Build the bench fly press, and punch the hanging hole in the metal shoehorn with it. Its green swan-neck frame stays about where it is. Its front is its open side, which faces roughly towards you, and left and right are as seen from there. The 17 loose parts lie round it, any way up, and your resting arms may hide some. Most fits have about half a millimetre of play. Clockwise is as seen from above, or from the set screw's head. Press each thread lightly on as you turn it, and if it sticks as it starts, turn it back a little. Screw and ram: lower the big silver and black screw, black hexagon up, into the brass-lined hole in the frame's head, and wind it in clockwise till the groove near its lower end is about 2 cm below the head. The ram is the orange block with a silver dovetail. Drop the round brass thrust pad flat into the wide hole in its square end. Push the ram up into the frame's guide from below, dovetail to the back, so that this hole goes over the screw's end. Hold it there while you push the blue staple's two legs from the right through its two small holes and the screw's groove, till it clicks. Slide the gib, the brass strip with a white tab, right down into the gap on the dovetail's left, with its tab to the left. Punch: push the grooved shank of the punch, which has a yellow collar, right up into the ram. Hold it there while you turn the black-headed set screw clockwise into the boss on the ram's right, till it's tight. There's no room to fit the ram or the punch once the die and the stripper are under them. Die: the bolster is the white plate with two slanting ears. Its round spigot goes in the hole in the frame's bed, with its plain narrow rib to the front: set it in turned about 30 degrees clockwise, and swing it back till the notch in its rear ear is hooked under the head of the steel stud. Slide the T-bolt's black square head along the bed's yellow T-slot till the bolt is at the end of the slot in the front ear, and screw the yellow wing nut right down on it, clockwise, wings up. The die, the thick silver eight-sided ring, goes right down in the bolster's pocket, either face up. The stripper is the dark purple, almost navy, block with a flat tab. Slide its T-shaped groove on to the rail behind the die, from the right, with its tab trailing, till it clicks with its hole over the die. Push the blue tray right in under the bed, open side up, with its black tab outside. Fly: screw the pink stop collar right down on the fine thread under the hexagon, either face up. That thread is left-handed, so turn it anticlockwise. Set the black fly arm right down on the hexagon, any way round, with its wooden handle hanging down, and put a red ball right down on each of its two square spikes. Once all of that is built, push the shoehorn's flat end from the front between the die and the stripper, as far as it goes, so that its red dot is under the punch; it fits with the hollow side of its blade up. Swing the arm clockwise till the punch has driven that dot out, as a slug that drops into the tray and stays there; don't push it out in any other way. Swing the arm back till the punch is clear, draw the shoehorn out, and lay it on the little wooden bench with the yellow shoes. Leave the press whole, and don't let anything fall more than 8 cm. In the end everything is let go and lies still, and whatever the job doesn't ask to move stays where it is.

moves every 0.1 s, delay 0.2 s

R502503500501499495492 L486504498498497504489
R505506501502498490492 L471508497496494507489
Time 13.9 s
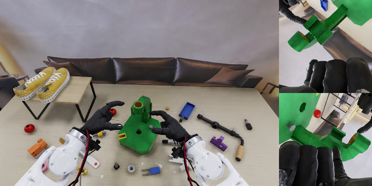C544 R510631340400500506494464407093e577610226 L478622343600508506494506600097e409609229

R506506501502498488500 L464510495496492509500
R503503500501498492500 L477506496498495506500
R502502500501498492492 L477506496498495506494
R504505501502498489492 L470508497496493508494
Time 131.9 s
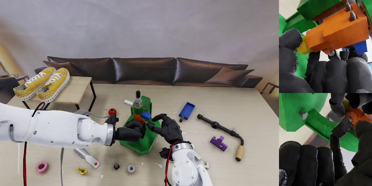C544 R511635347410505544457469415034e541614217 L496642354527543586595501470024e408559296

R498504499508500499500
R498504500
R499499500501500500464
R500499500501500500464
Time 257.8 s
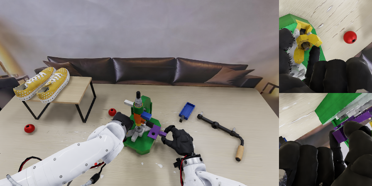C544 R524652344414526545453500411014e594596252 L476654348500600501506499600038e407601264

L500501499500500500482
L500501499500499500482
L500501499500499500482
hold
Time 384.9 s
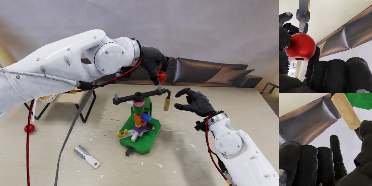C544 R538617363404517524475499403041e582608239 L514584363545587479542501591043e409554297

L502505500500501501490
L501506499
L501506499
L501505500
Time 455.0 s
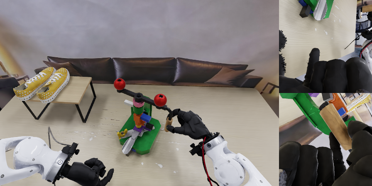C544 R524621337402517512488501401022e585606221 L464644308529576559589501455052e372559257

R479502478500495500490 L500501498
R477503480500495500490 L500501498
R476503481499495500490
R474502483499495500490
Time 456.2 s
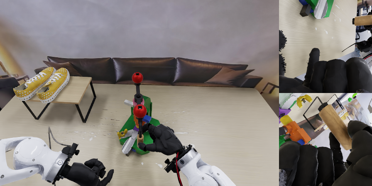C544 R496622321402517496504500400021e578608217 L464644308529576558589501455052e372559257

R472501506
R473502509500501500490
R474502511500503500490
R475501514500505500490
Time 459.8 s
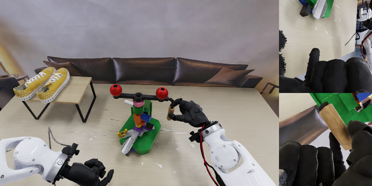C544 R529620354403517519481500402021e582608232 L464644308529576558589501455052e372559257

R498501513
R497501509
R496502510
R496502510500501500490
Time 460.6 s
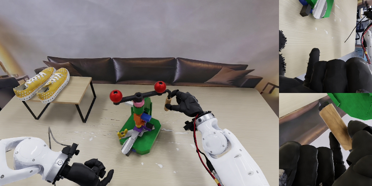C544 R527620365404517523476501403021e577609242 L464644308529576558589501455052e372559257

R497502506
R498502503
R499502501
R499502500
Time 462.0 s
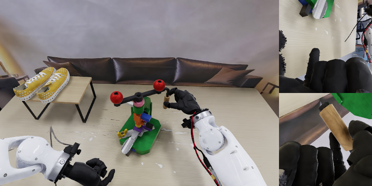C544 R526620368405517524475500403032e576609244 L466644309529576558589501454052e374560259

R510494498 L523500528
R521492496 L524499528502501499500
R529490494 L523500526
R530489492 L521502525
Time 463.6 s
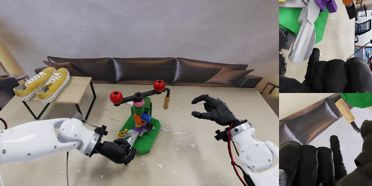C544 R553616351405518524475499403043e592602227 L484650330532574559589500454043e389571278

R508493495 L501499501501500500468
R506492496 L501499501500500500468
R506492496
R506492495
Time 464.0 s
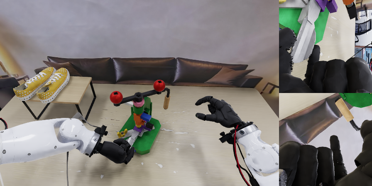C544 R556615349405518524475499403043e593601225 L484651330531574559589500453035e390571278

R506492495
R504493498
R502493500
R501494500
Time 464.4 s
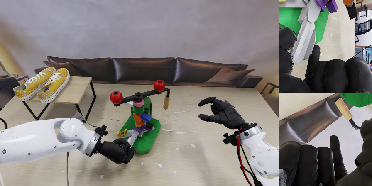C544 R558614347405518524475499403043e594600223 L484651330531574559589500454035e390571278

R501494501
R501494501
R501494501
R501494501
R501494501
R501495500
R501496500
R500498500
hold
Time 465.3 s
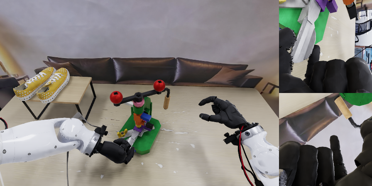C544 R558613347405517524475499403043e594599223 L484651330531574559589500453035e390571278

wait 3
L499499498
L498499495
L497499493
L496500492
L497501494
L497501494
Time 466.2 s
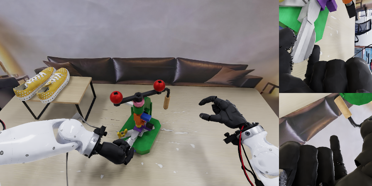C544 R558613347405517524475500403043e594599223 L483650329531574560589500454035e389571277

L496501492
L495501491
L495501491
L496501491
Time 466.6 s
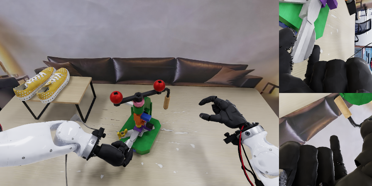C544 R558613347405517524475500403043e594599223 L482650327531574560589500454035e387570276

L496501491
L495501491
L495501491
L495501492
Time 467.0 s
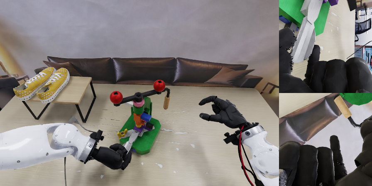C544 R558613347405517524475500403043e594599223 L481650324531574560588500453035e385569274

L495501492
L495502492
L495502491
L497501493
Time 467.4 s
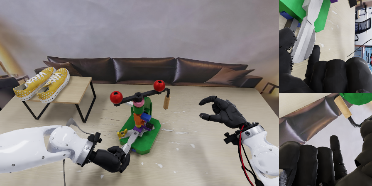C544 R558613347405517524475500403043e594599223 L480650322532574560588500453035e384569272

L498501496
L498501498
L498502499
L498502499
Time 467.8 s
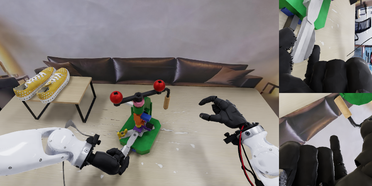C544 R558613347405517524475500403043e594599223 L479650320532574560588500453035e383569271

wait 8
L495488493
L491477486500499500490
L482471504501495500490
L475469524501491499490
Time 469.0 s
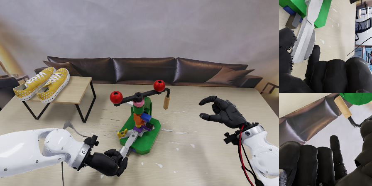C544 R558613347405517524475500403043e594599223 L477649319531574559589500454035e382568270

L475473532501490499490
L479478529501491500490
L480482526501492500490
L479482528501492500490
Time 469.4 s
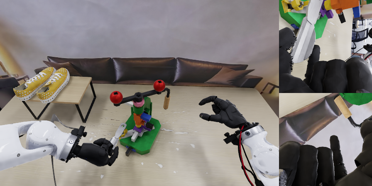C544 R558613347405517524475500403043e594599223 L467638325524574562594499465035e376561264

L479483528500491500490
L479483528500491500490
L479484528501492501490
L478485529501492501490
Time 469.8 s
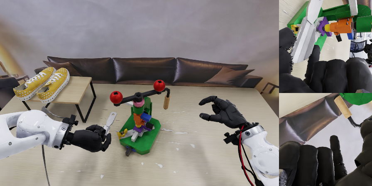C544 R558613347405517524475500403043e594599223 L459632335516575564597499476035e374558262

L479485528501491500490
L478486528501491500490
L478486529500491500490
L478486529500491500490
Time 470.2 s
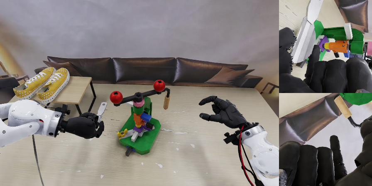C544 R558613347405517524475500403043e594599223 L450627346508575566599500488035e374557262

L479487529501492500490
L480488529501492500490
L480489529501491500490
L480489530501491500490
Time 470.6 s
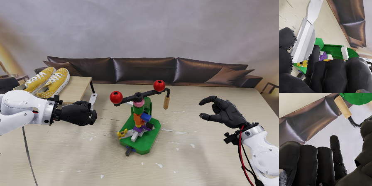C544 R558613347405517524475500403043e594599223 L441623357499575566600500501035e374556263

L479490530500491500490
L479490529500491499490
L479491530501491499490
L479493530501491500490
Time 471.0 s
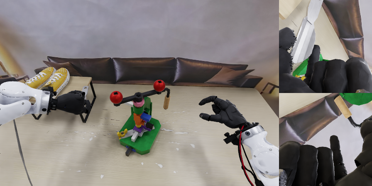C544 R558613347405517524475500403043e594599223 L433620367492575565599501512035e375556265

L481493528500492500490
L489494518500495500490
L491497515501496500490
L491501515501496500490
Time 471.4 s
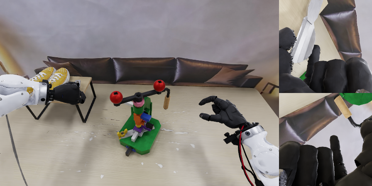C544 R558613347405517524475500403043e594599223 L423618378483576563597500525035e378556269

L491501515500496500490
L494501512500497499490
L496500509500498499490
L499503505
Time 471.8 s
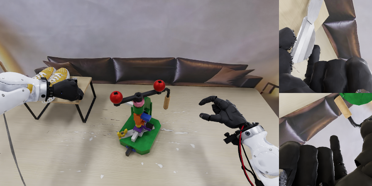C544 R558613347405517524475500403043e594599223 L419619384479575562595501531035e380557272

L502505502
L503506501
L502507500
L502508500
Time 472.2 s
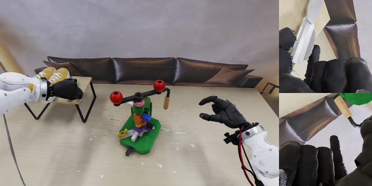C544 R558613347405517524475500403043e594599223 L418620385479575562595500532035e381558273

L502506500
L503503500
L503501500
L503500500
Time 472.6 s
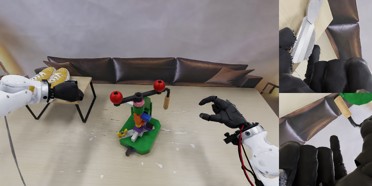C544 R558613347405517524475500403043e594599223 L418623385479575562595500532035e382559274

L503500501
L503499501
L502499500
L502499500
L502499500
L502501500
L502502500
L502504500
L502505501
L502505501
L501504500
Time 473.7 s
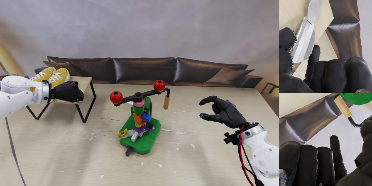C544 R558613347405517524475500403043e594599223 L418624385479575562595500532035e382559274

L501504500
L502504500
L502505500
L502506499
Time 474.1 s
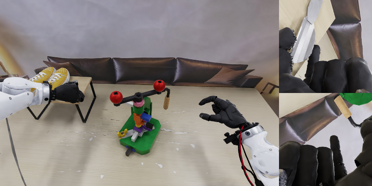C544 R558613347405517524475500403043e594599223 L418625386479575562595500532035e382560274

L502505499
L500500500
hold
hold
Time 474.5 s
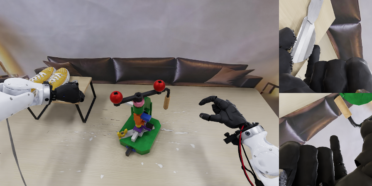C544 R558613347405517524475500403043e594599223 L418626386479575563595500532035e383560275

hold
hold
L501500500501500500514
L501499500501500500511
L501496500500500500518
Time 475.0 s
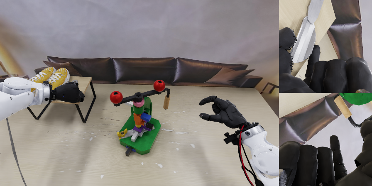C544 R558613347405517524475500403043e594599223 L418625386479575562595500532035e383560275

L500494499500500500512
L500487495500500500506
L501480491
L503472486
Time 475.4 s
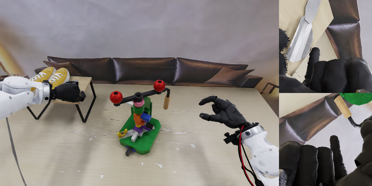C544 R558613347405517524475500403043e594599223 L418624385479575562595500532048e382559274

L503470482
L501472475
L500473469
L499475466
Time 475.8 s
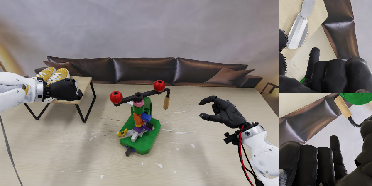C544 R558613347405517524475500403043e594599223 L418616380478575562595501532049e377556268

L499474466
L499474467
L499474467
L500484480
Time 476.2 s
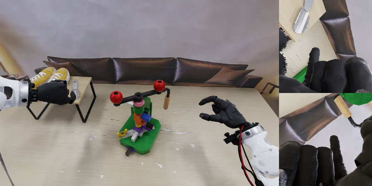C544 R558613347405517524475500403043e594599223 L417606365479575562595500532049e370550254

L501493494
L501497500
L500497501
L500497501
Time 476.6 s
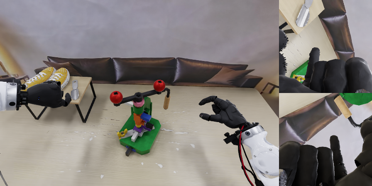C544 R558613347405517524475500403043e594599223 L417601358479575562595500532049e368547247

L500497501
L500497501
L500497501
L500498500
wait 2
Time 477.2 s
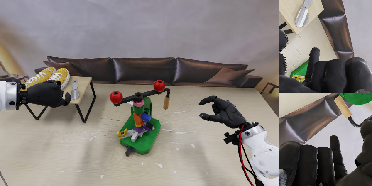C544 R558613347405517524475500403043e594599223 L417601358479575563595500532049e368547247

hold
hold
hold
hold
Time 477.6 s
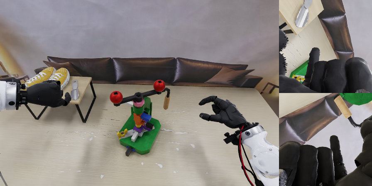C544 R558613347405517524475500403043e594599223 L417601358479575563595500532049e368547246

hold
hold
hold
hold
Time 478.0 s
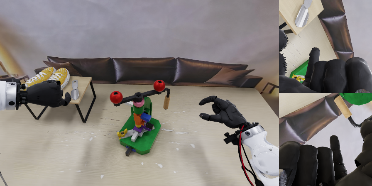C544 R558613347405517524475500403043e594599223 L417601358479575563595500532049e368547246

hold
hold
hold
hold
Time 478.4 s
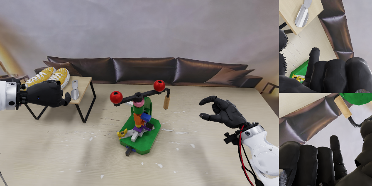C544 R558613347405517524475500403043e594599223 L417601358479575563595500532049e368547246

done
